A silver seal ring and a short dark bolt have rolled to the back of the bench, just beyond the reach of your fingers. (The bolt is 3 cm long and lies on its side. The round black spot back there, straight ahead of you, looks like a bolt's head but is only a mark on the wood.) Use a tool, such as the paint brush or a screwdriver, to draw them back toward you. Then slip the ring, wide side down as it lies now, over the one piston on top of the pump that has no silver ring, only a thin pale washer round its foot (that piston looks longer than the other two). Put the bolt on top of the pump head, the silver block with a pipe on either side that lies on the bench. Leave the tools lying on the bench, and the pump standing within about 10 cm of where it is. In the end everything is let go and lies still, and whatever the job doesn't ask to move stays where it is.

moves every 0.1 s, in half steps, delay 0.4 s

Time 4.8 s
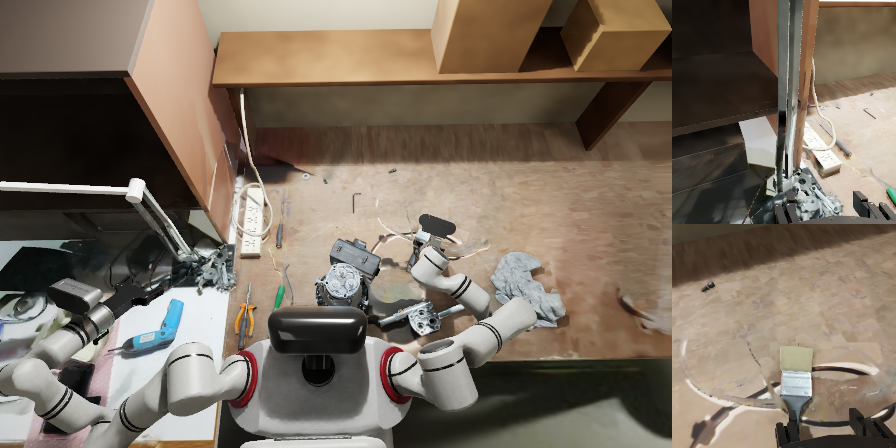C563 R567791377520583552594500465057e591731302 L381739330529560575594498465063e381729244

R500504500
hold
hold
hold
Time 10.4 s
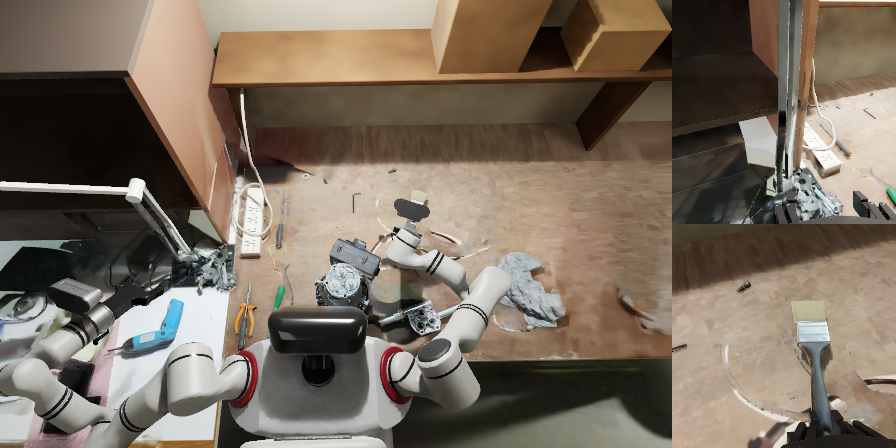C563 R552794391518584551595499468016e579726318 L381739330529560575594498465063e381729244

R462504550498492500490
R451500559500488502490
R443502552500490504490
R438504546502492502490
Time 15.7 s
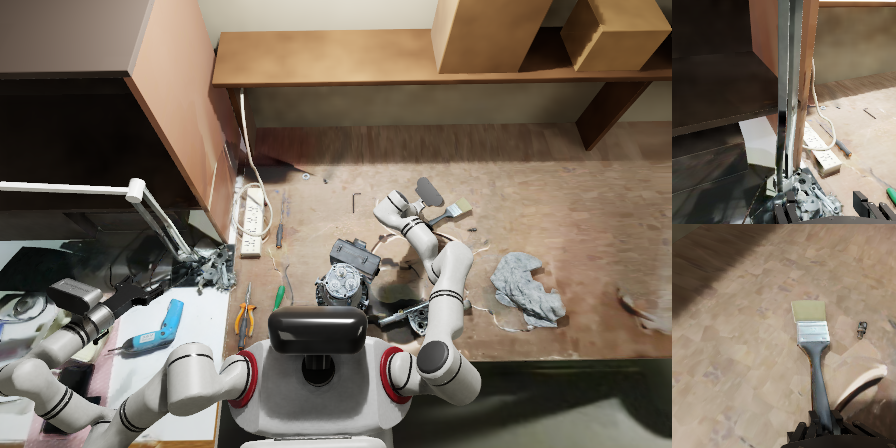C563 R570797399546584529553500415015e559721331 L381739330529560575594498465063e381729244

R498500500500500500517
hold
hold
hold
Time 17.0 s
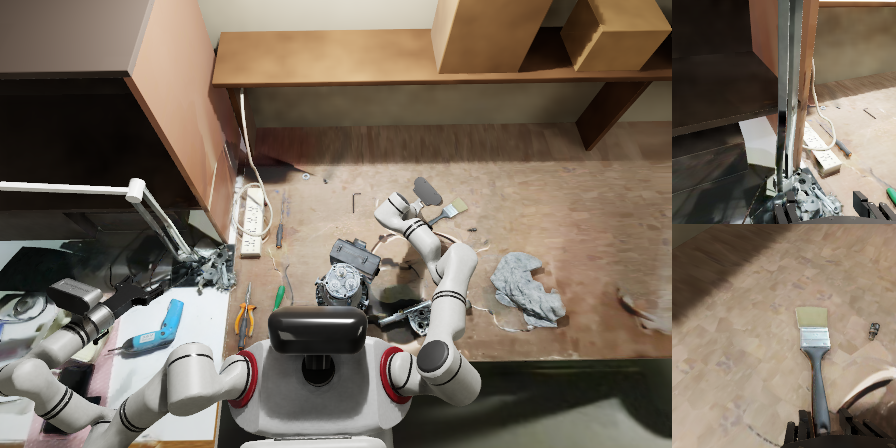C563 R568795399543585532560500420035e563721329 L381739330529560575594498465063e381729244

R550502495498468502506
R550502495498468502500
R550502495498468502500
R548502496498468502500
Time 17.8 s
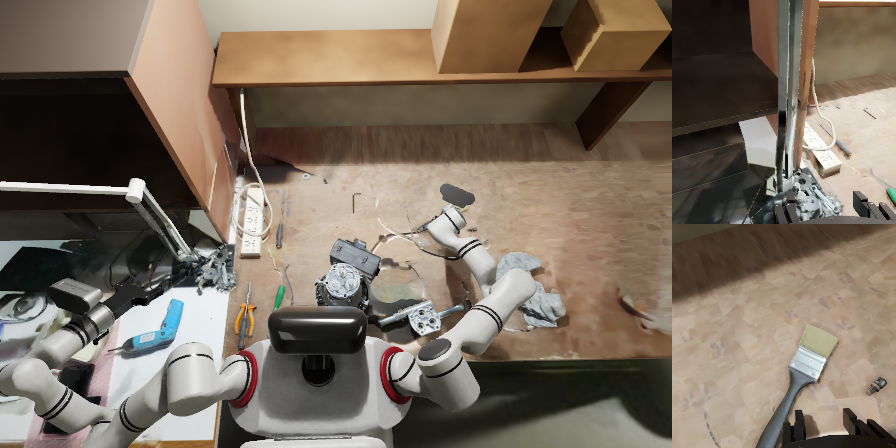C563 R586795397523586545591498458043e590718313 L381739330529560575594498465063e381729244

R544502496500474504500
R538500496498478502500
R526498500498482502500
R514498501500492504500
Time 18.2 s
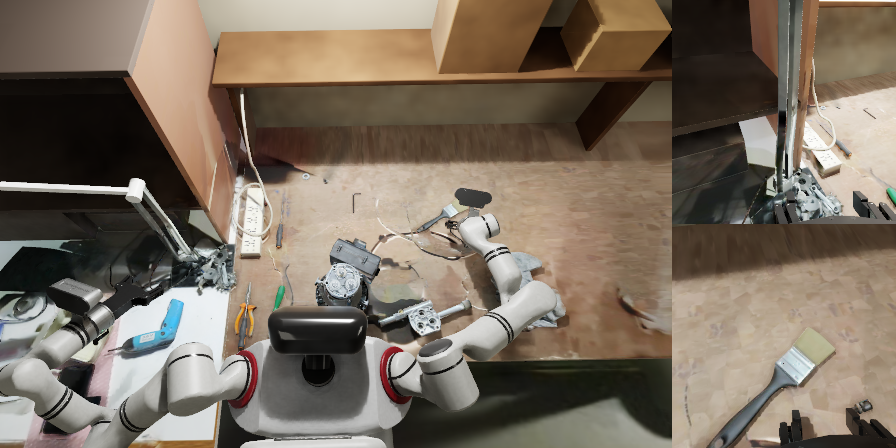C563 R595795396510587547599498483050e597715306 L381739330529560575594498465063e381729244

R508498501500494504505
R512500499500490500505
R514502499500490500500
R510502499500490502500
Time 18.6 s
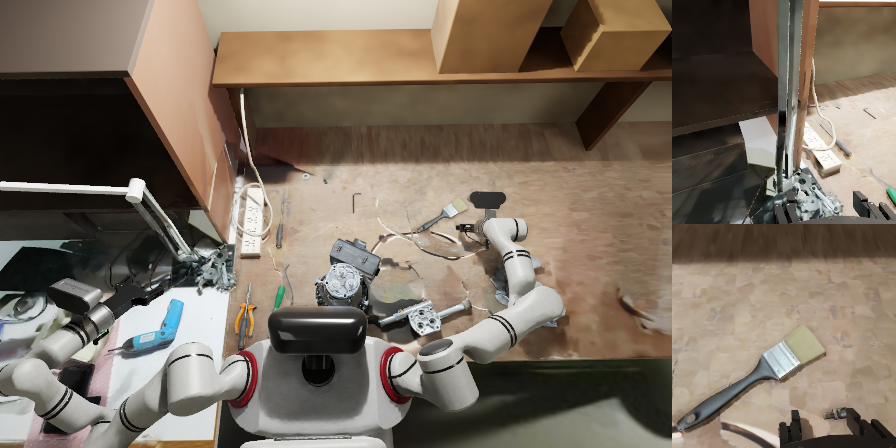C563 R602796396501588547600499499051e598714304 L381739330529560575594498465063e381729244

R508502499498492502500
R506500499498492502500
R506498501500492502500
hold
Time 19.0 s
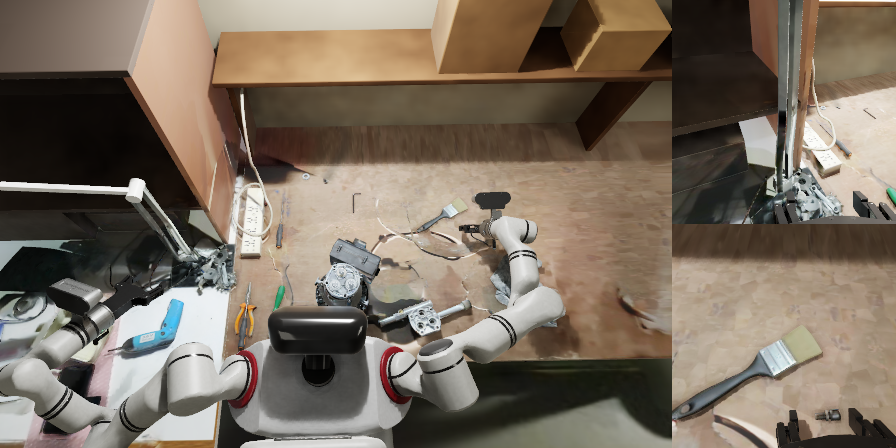C563 R604796395498588547600499506055e598714304 L381739330529560575594498465063e381729244

hold
R496500500
hold
hold
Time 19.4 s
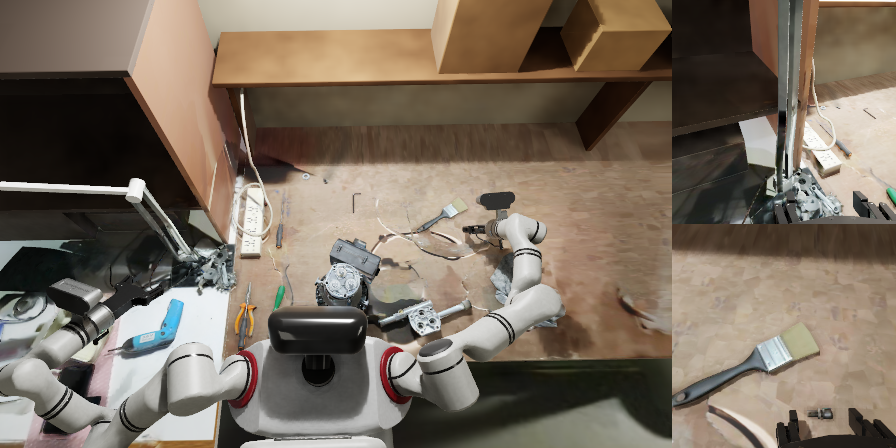C563 R607796395495588547599499512055e597714306 L381739330529560575594498465063e381729244

R499510510500502500493
R502522518500506500493
R502524518500506500491
R501520512500502500495
R501516506
R498514504
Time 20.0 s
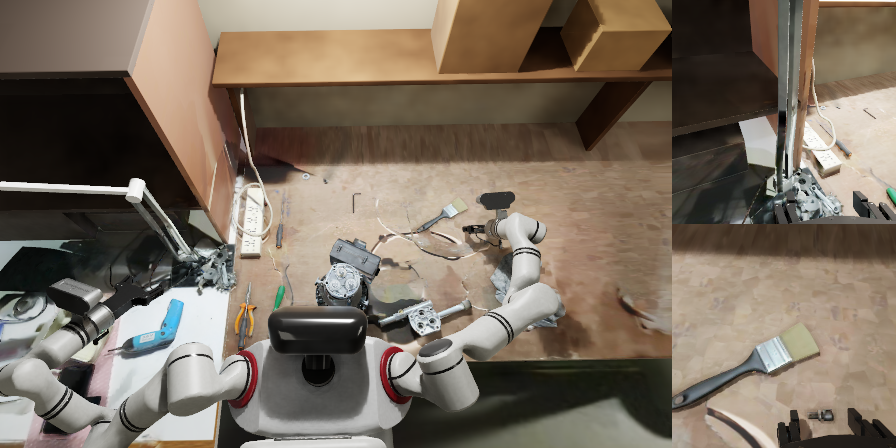C563 R607797396495588547599500511052e596715307 L381739330529560575594498465063e381729244

R500508502500502500460
R502500502500502500460
R502498502500500500469
R502500502500500500473
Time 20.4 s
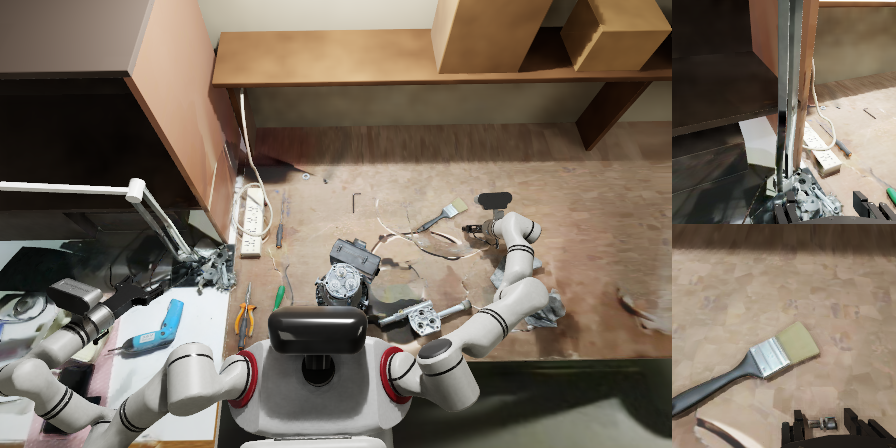C563 R607801398495588546600500510045e593717311 L381739330529560575594498465063e381729244

R500500500500500500473
R500498500502500500473
R506484497
R511470493
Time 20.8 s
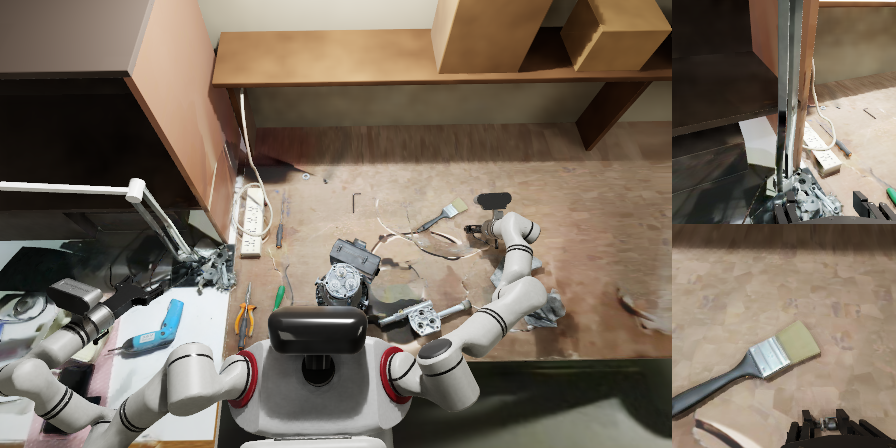C563 R607802398495589546600500509028e592717311 L381739330529560575594498465063e381729244

R517448484
R524434474
R520456482
R509486493
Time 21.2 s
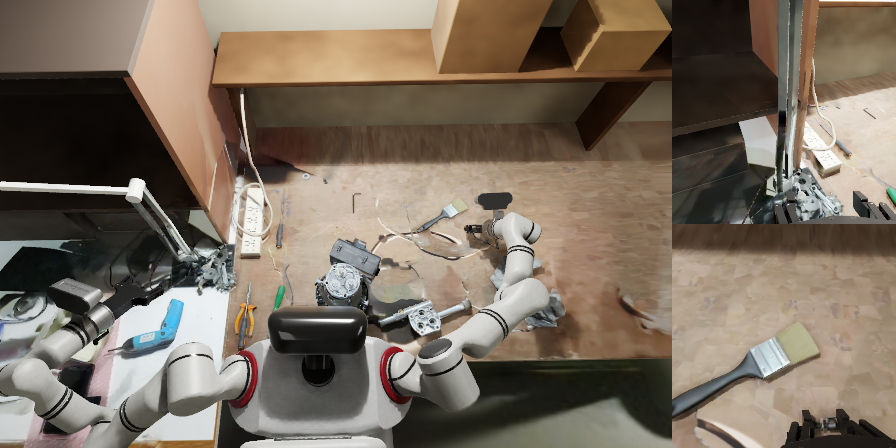C563 R607800398495588547600500509028e594716310 L381739330529560575594498465063e381729244

hold
hold
hold
hold
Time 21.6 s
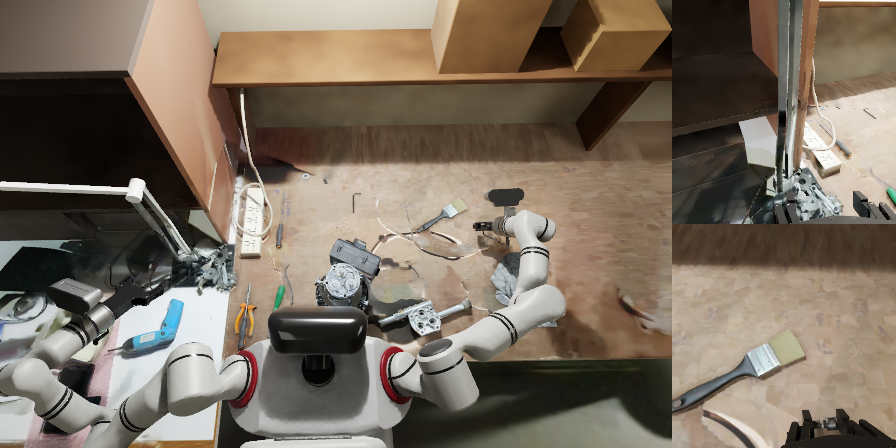C563 R611791395496588547600500509028e598712305 L381739330529560575594498465063e381729244

hold
R486490479500492500490
R474480460500484500490
R473476446498480498490
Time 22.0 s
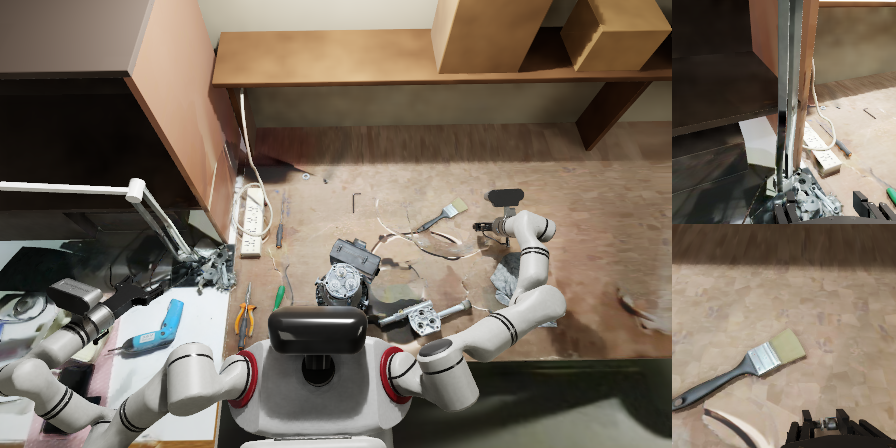C563 R610791395496588547600500509028e599711304 L381739330529560575594498465063e381729244

R473474442498478498490
R471472442500478500490
R472478440500476500490
R470484439500476500490
R471486444500478500490
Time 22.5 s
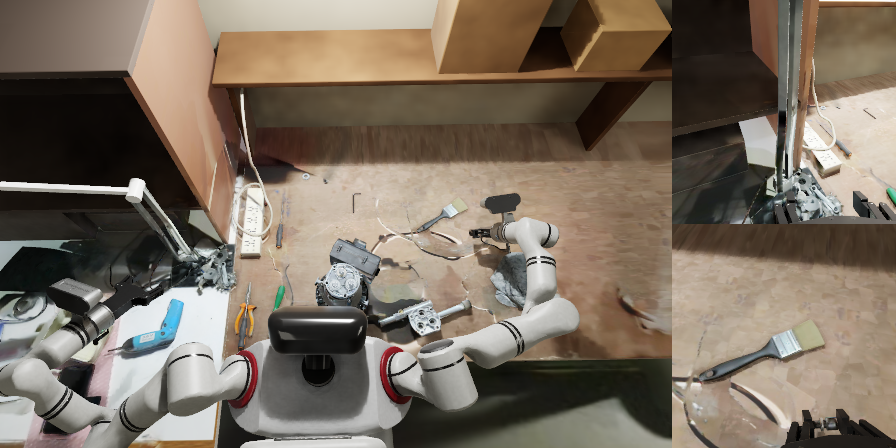C563 R604786387490588546598500522028e603710297 L381739330529560575594498465063e381729244

R471492442498476498490
R466496439498474500490
R471500446500478500490
R471502446500480500490
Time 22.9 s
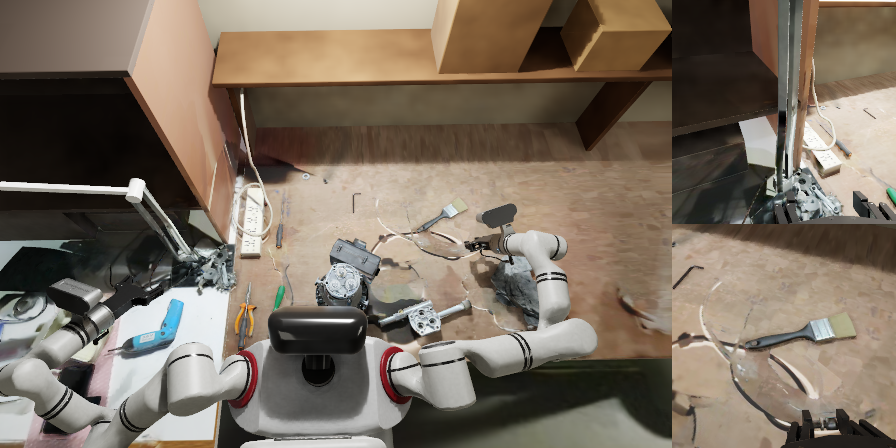C563 R597782375482588544592500539028e607707286 L381739330529560575594498465063e381729244

R467500443500476500490
R471502448500478500490
R471502446500478500490
R464500441500474500490
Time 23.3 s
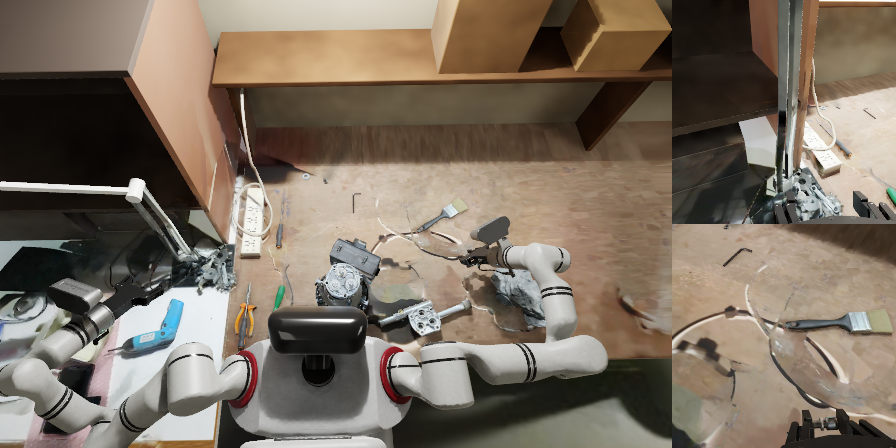C563 R590781363474588539584500555028e608706278 L381739330529560575594498465063e381729244

R469502447498478500490
R471502448498478500490
R467500443500474500490
R469502449500478500490
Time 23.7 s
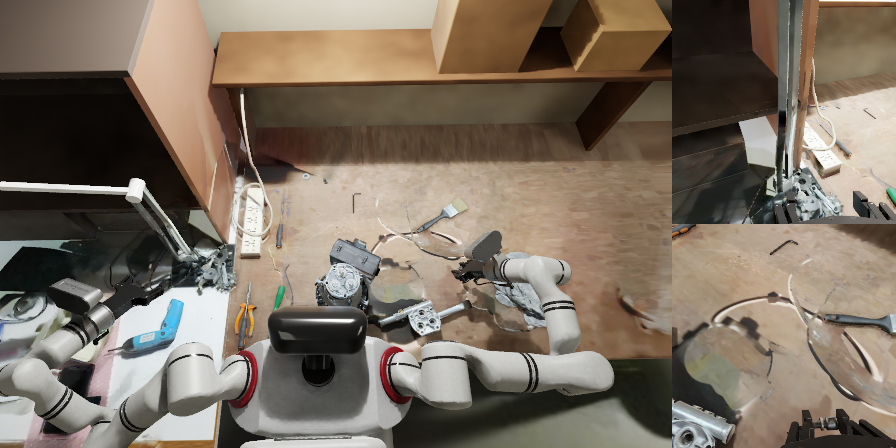C563 R583781352468588534572499569028e609705271 L381739330529560575594498465063e381729244

R469504449500482502490
R465504445500480502490
R467506445498482500490
R481504470500490500490
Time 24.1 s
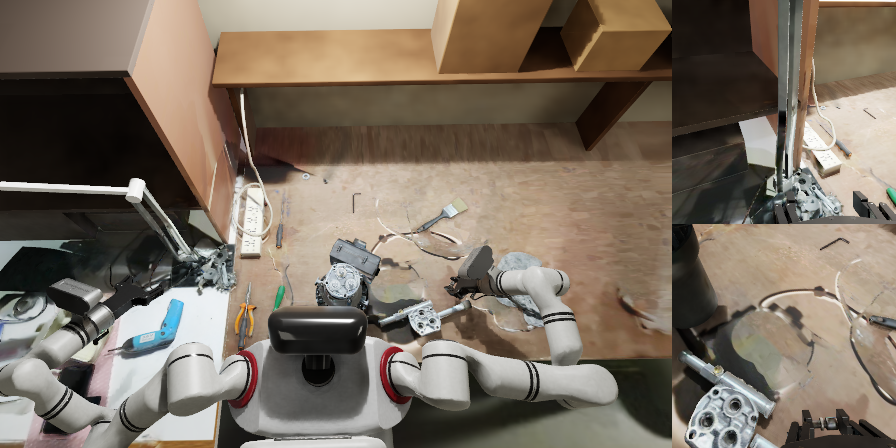C563 R576781341463589528559500581028e608705265 L381739330529560575594498465063e381729244

R486504477500494500490
R483504473
R483504473502496500490
R488506481502496500490
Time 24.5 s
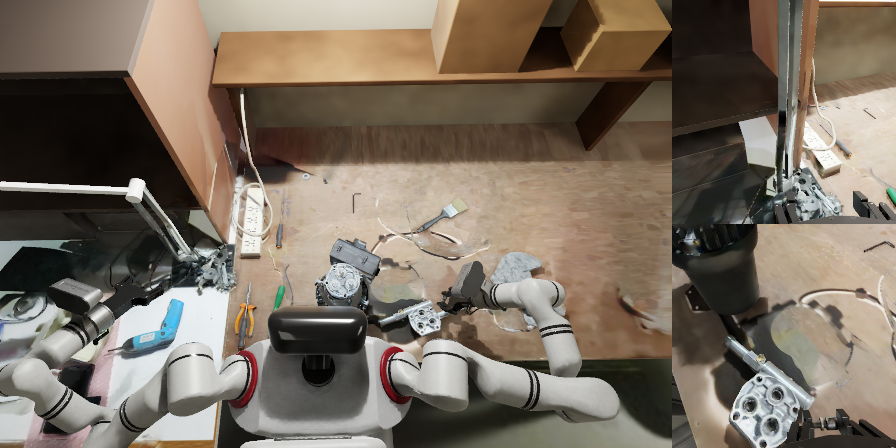C563 R570782330459588522548500588028e607705259 L381739330529560575594498465063e381729244

R491504487
R491502489500498500490
R493502491
R493502493502498500490
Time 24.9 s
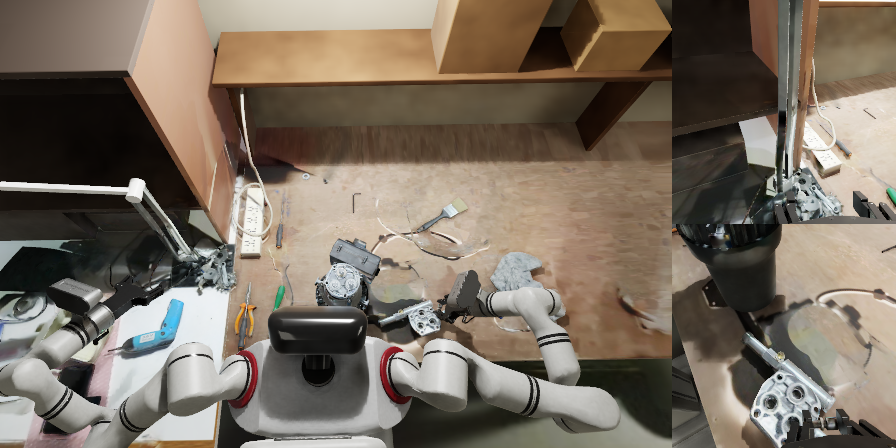C563 R566783325458589521545500589028e606705255 L381739330529560575594498465063e381729244

R493502493
R495502492500498500490
R495502494e500492498
hold
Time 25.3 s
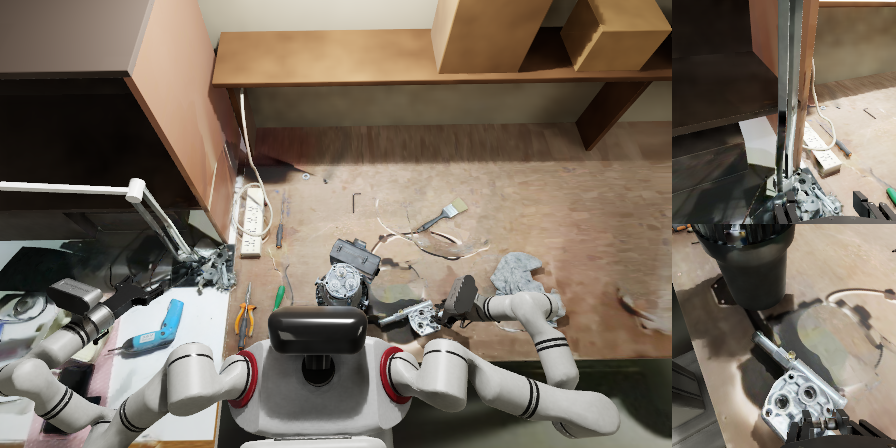C563 R564783322458589520543501590028e605705253 L381739330529560575594498465063e381729244

hold
hold
hold
hold
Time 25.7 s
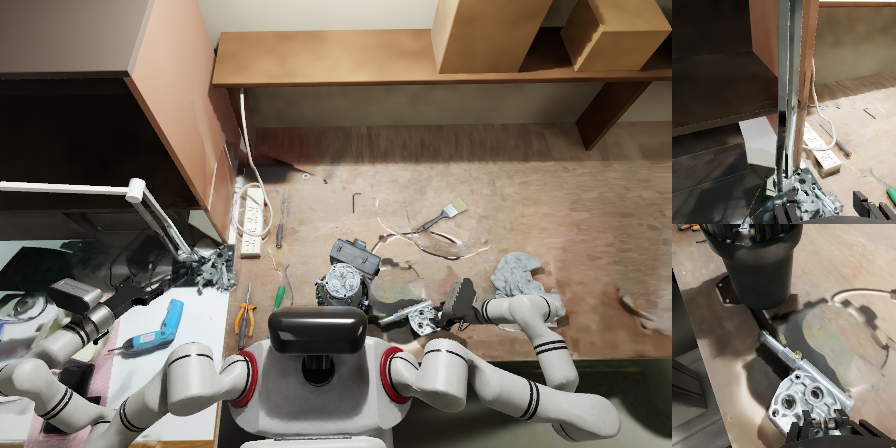C563 R563784320458589519543501590028e605705252 L381739330529560575594498465063e381729244

hold
R486508499
R470516497
R470516497
R478516500502498502490
R488516501
R494516503
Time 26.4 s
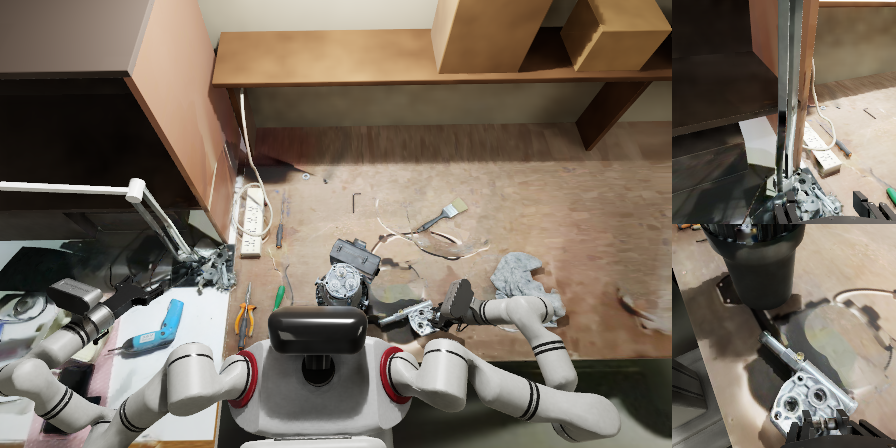C563 R561785320458589519543501590028e605705252 L381739330529560575594498465063e381729244

R498508504502500500514
R500502504502500500509
R502500502500500500507
hold
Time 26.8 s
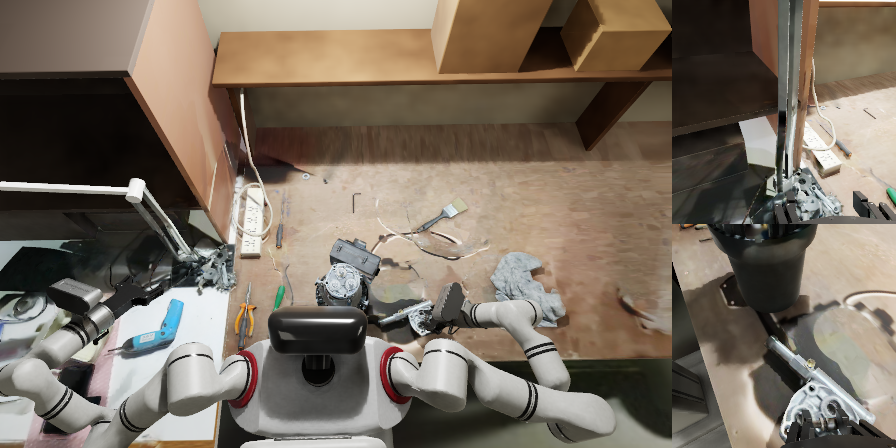C563 R558789319457588519542501591028e605708252 L381739330529560575594498465063e381729244

hold
hold
R504476504
R509452505
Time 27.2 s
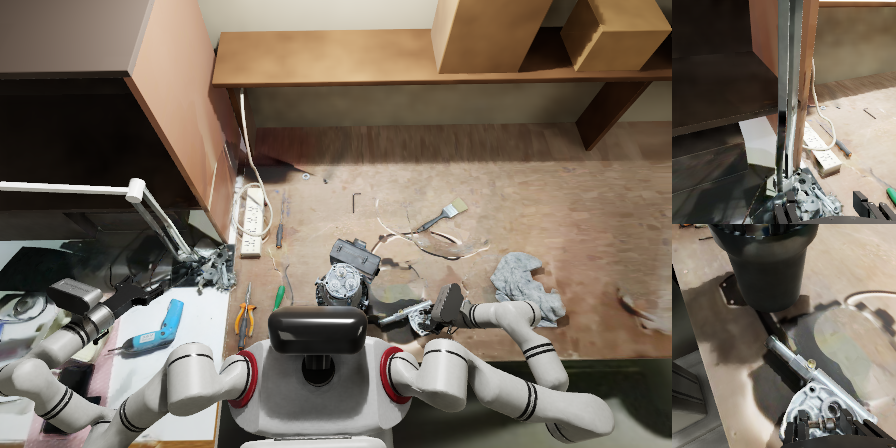C563 R557789319457588519542500591037e604708252 L381739330529560575594498465063e381729244

R523428508500500498511
R537416509498500498511
R527450506500500500508
R508488497
R502502496
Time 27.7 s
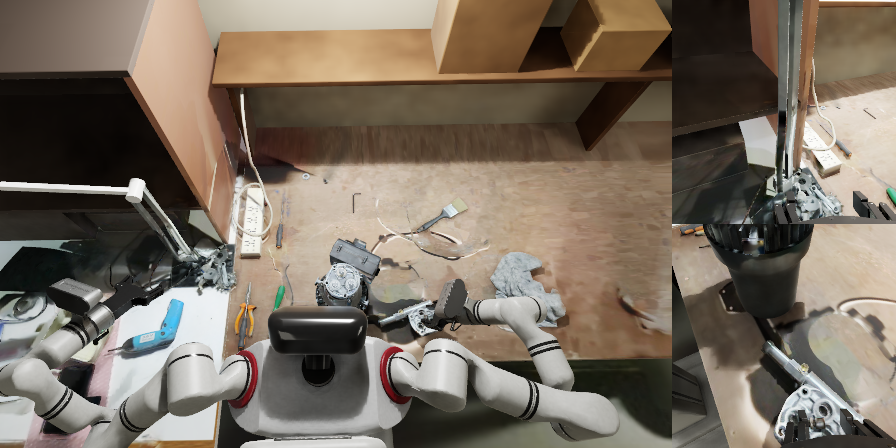C563 R559782321457588520542500591039e605705252 L381739330529560575594498465063e381729244

hold
hold
hold
hold
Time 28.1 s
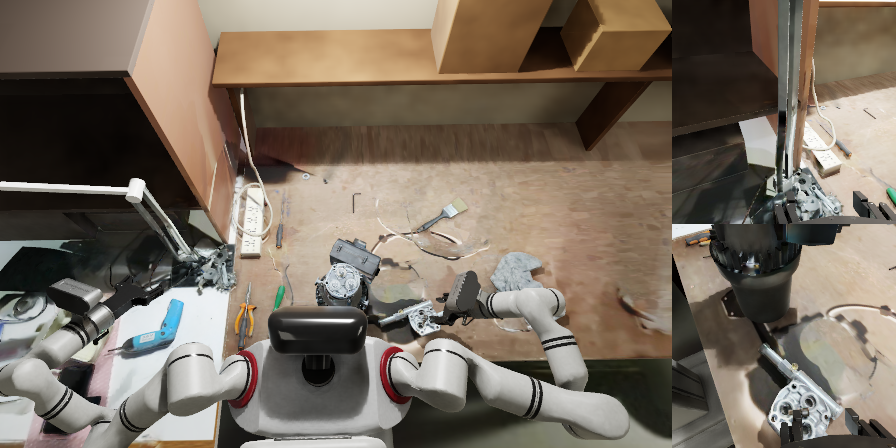C563 R563774322457588520542500591048e606698253 L381739330529560575594498465063e381729244

L502504504e498500502
L509514513496500498500e497502508
L516528525490502497500e492502519
L525540536486504495500e486500527
L536548545484504498500e485502536
L545556548482506500500e484502542
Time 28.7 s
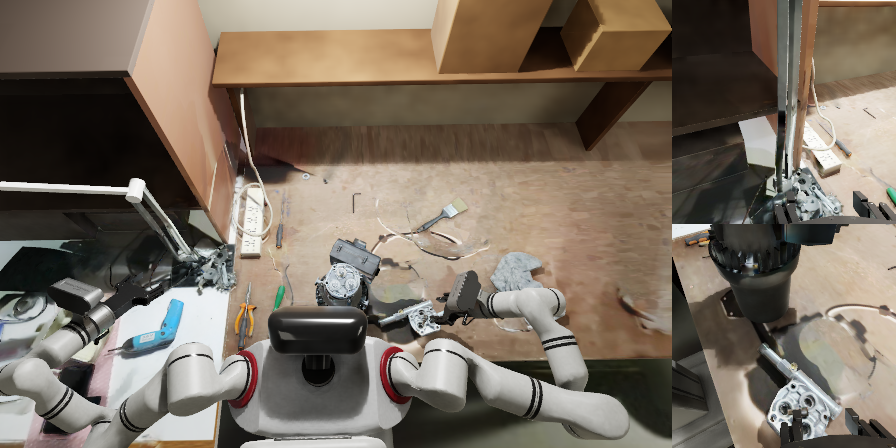C563 R563774322457588520542500591048e606699253 L382740331529560575594498465063e381729245

L553560551480508502500e482500548
L561560551480508504500e483498554
L567558550483510508500e485498556
L571556546487512511500e487496557
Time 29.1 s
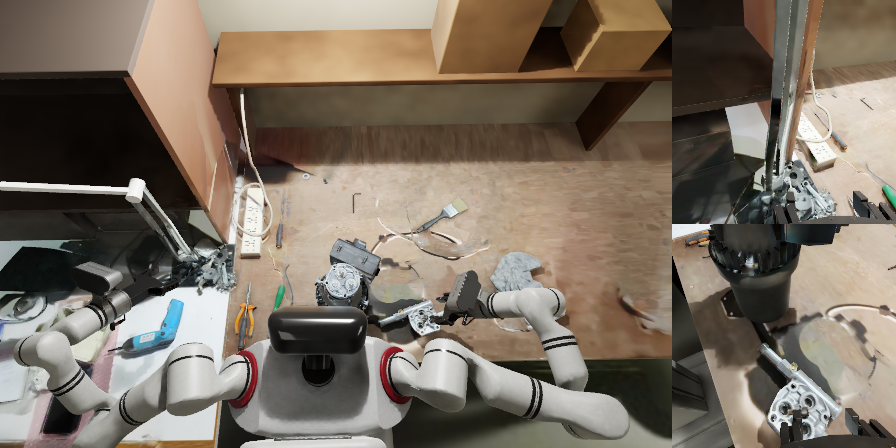C563 R563774322457588520542500591048e606699253 L388749338532567567593491464063e378730250

L572550539489514513500e489494557
L573546533491514513500e491492557
L571540530495514514500e493490553
L568532522499514514500e495490549
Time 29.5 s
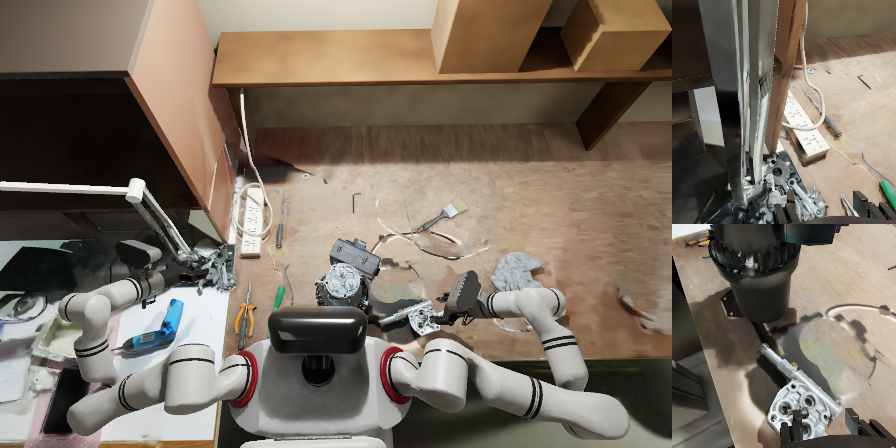C563 R563774322457588520542500591048e606699253 L401762348534577554591488461063e375730261

L564526516501514512500e498490542
L555520511501514510500e500490538
L545516508503512508500e499492530
L533510507503508506500e500494520
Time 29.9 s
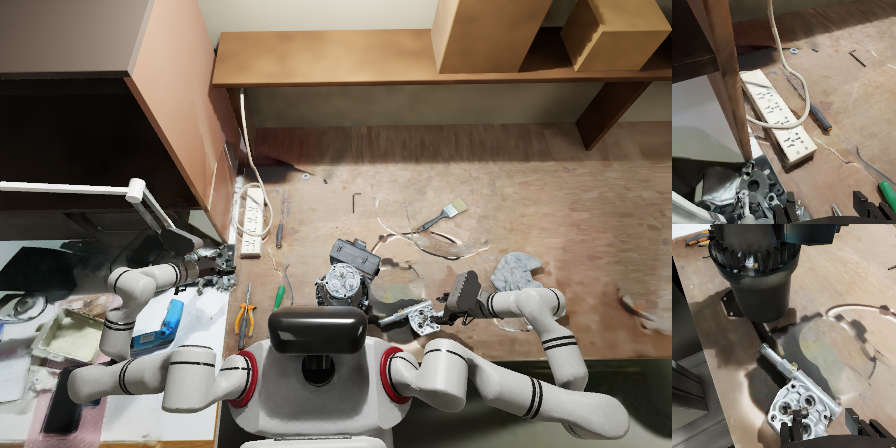C563 R563774322457588520542500591048e606699253 L416772354531583546588493453063e374728272

L518506504e499496512
L506500503e498498504
hold
hold
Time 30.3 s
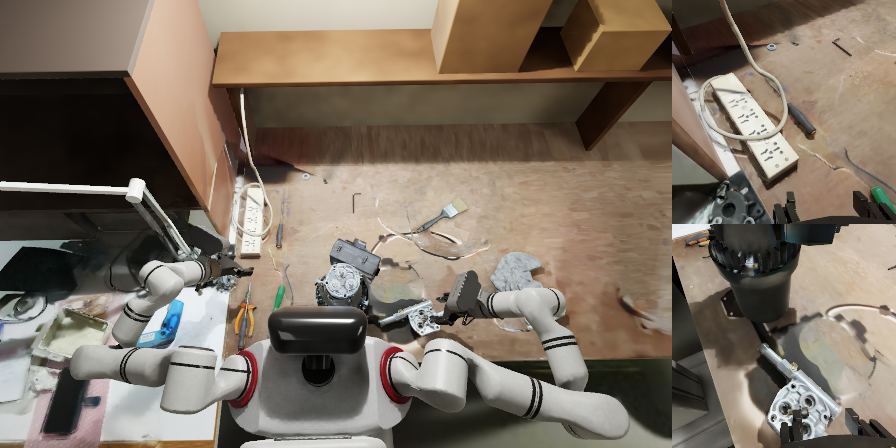C563 R563774322457588520542500591048e606699253 L427777355530585544584499446063e373727279

hold
hold
L509506511502492500500
L518514522502484500500
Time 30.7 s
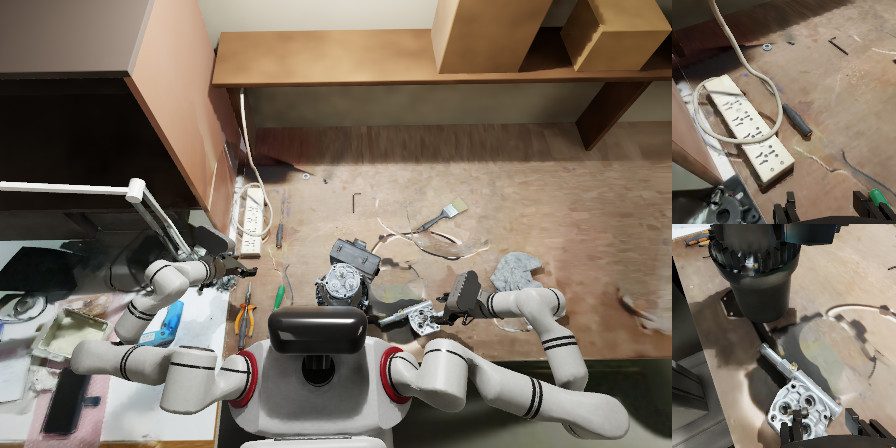C563 R563774322457588520542500591048e606699253 L429777356529585544583500445063e374727282

L533526535502478500500
L540532544504472500500
L548532546504470500493
L549532548504470500493
L531518529502484500495
L526516522502486500500
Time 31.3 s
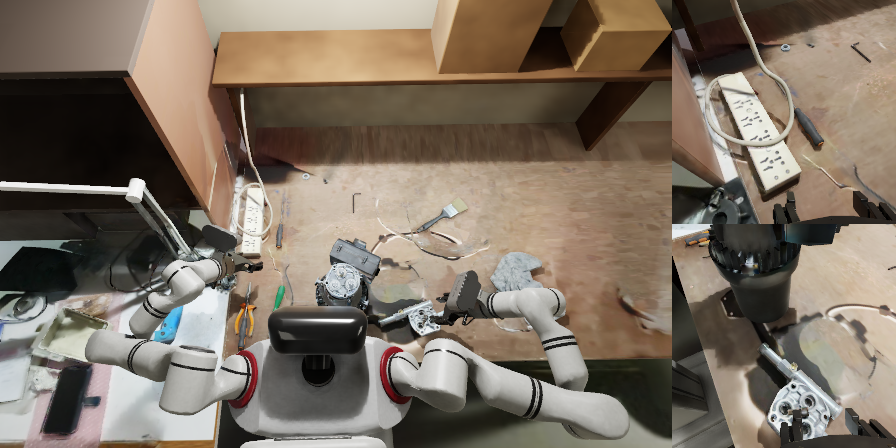C563 R563774322457588520542500591048e606699253 L432781362522584549591500458063e378731287

L523522528502478500500
L530522525502482498500
L517510514500492500500
L515510511500492500494
